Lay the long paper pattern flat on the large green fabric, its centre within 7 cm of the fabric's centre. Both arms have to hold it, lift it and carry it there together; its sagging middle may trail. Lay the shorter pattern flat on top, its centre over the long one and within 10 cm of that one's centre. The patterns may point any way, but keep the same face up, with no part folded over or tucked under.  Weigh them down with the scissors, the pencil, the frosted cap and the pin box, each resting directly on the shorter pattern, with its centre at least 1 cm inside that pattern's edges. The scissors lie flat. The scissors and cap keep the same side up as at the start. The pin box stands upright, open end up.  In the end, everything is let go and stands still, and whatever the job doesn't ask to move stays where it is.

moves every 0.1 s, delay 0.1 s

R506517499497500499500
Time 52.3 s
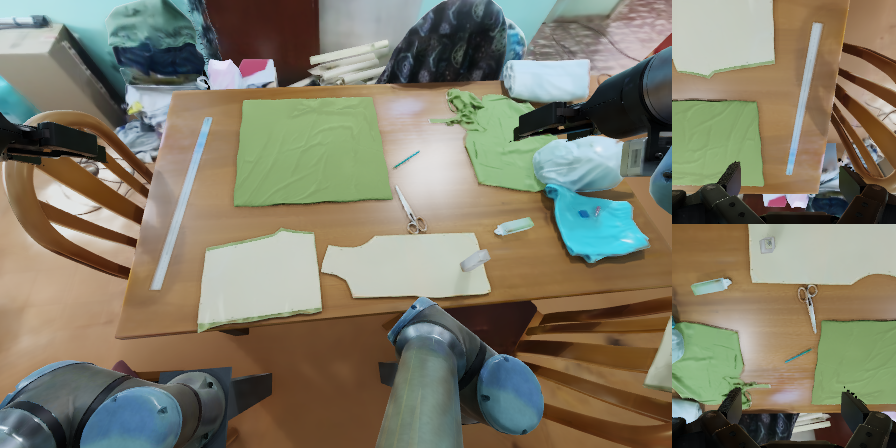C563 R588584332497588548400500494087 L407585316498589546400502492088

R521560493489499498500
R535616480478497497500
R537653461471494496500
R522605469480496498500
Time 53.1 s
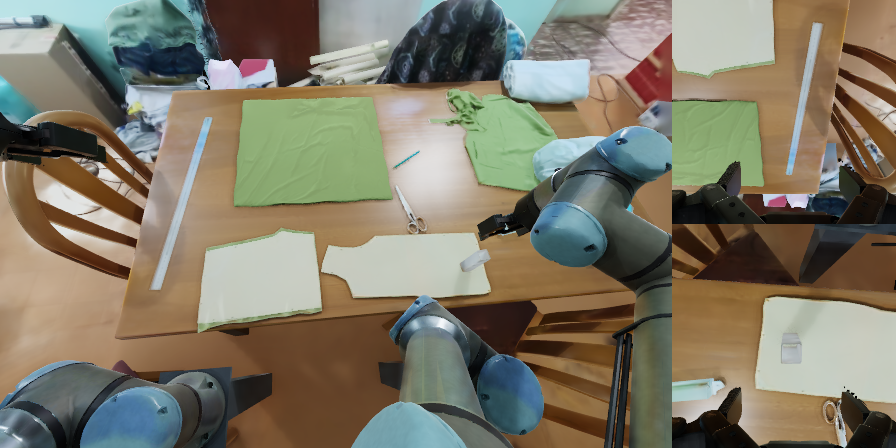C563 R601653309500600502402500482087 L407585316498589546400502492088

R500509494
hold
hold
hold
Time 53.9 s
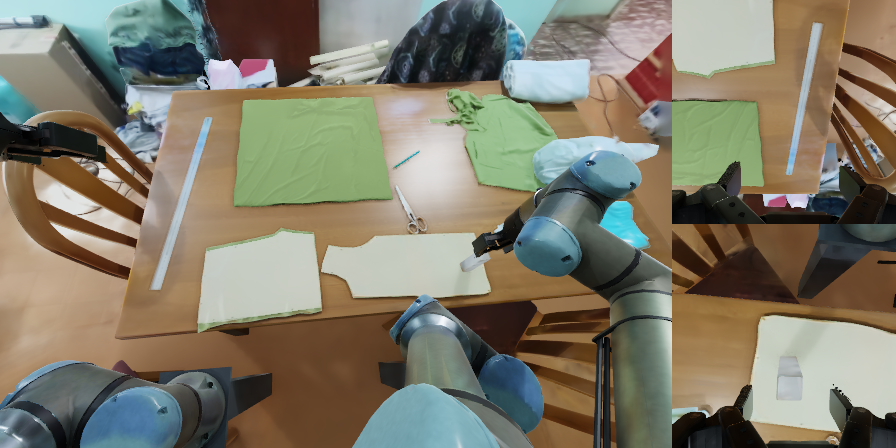C563 R601658308500600500402500482057 L407585316498589546400502492088

R500514501
R500514500
R500515500
R500514500
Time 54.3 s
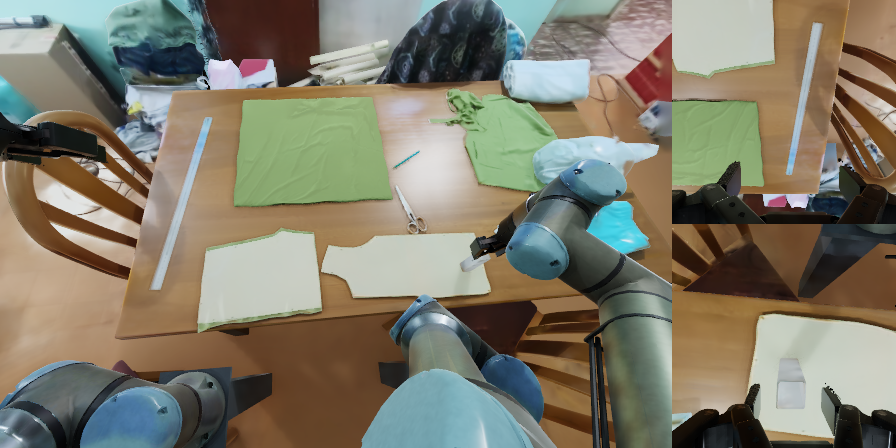C563 R601663308500600500402500482057 L407585316498589546400502492088

R500514500
R500513499
R500511500
R500508500
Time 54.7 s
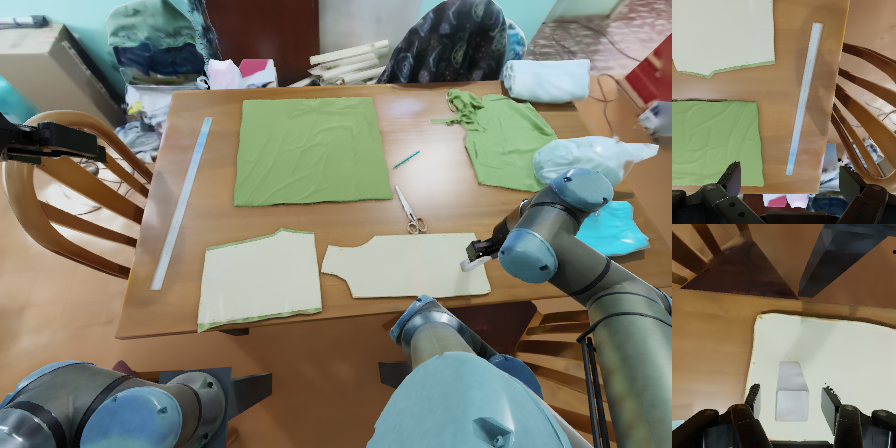C563 R601668308500600500402500482057 L407585316498589546400502492088

R500504500500500500460
R499502499500500500460
R500500500500500500460
R500500500500500500460
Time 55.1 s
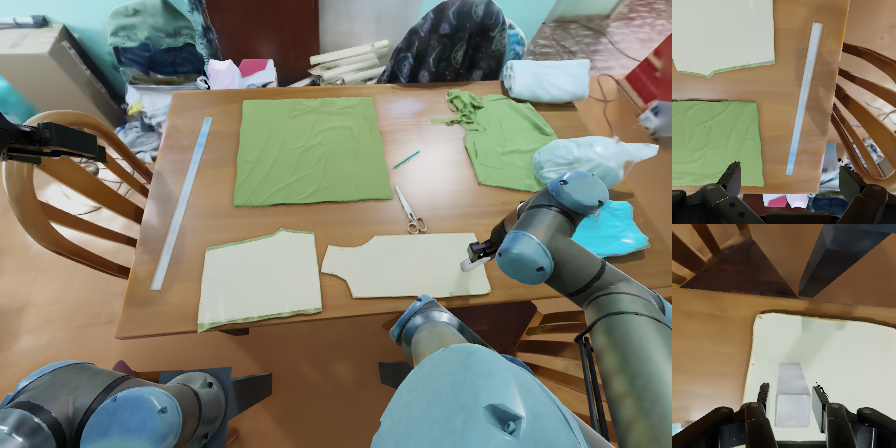C563 R601669308500600500402500482026 L407585316498589546400502492088

R500500500500500500474
R500500500500500500474
R502484500500500500474
R504468500
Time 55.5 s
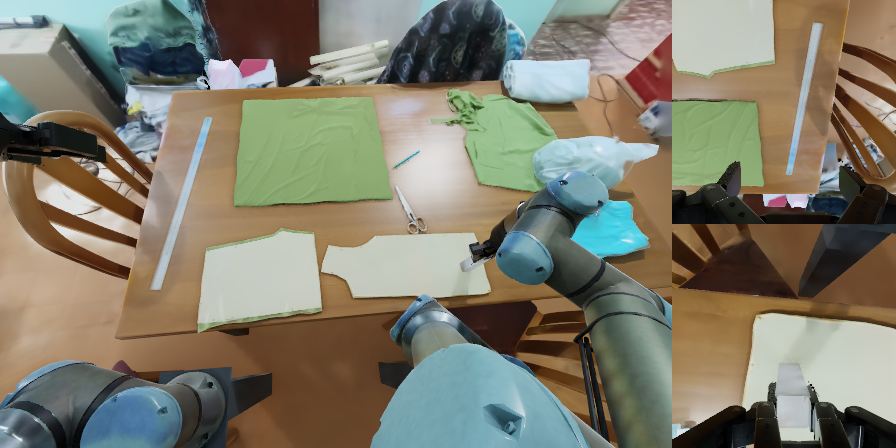C563 R601668308500600500402500482026 L407585316498589546400502492088

R510460500
R513465499
R510479500
R505490500
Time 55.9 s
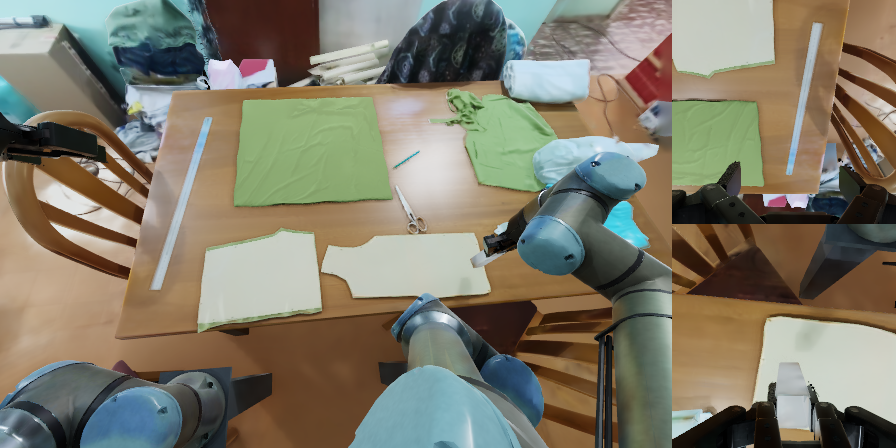C563 R605655308500600500402500482026 L407585316498589546400502492088

hold
hold
R514501503
R549504507
R593510507500502500490
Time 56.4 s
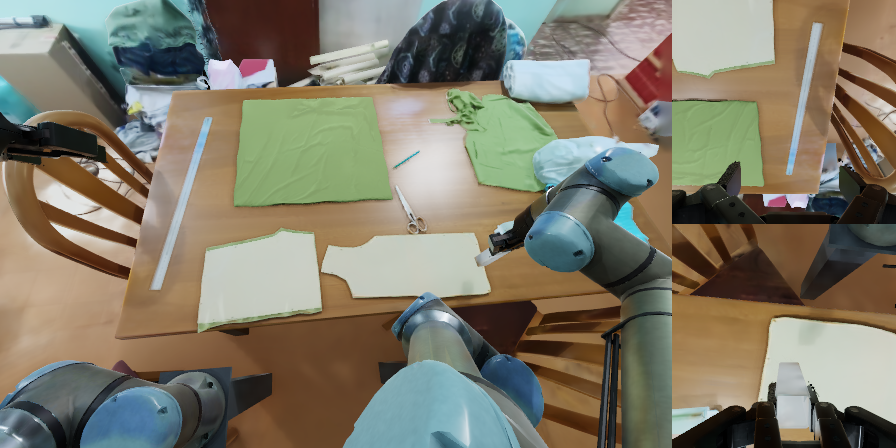C563 R611655309500600500402500482026 L407585316498589546400502492088

R622518498
R620523486500503500490
R587520482
R542510489
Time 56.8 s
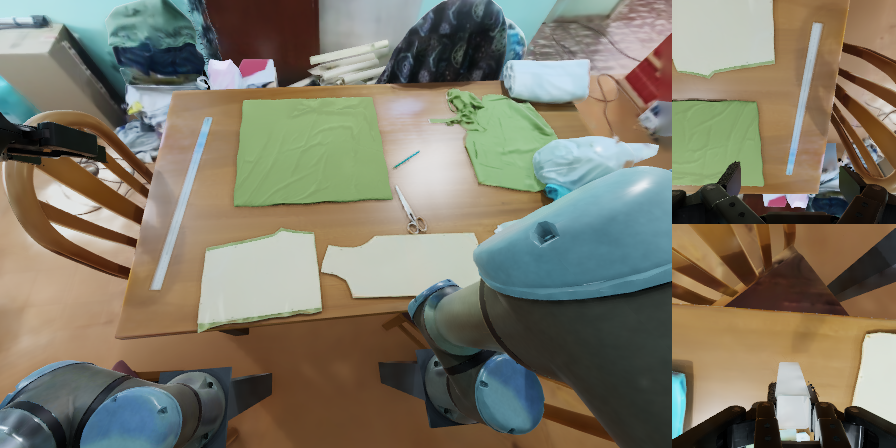C563 R651662307500600500401500485026 L407585316498589546400502492088

R511503497
hold
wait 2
R500505501
R500510500
